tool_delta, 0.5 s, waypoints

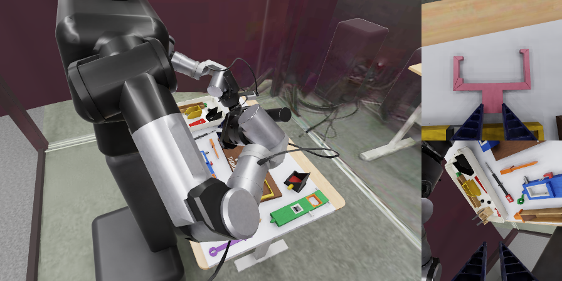R 29 593 616, -29 66 69, -23 65 -72, 17. L 157 807 905, 49 87 11, 22 0 -98, 23. Camera 821, 0 72 69, 100 0 0

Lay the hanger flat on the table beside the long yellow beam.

R500500500500500500499 L500500500500500500515
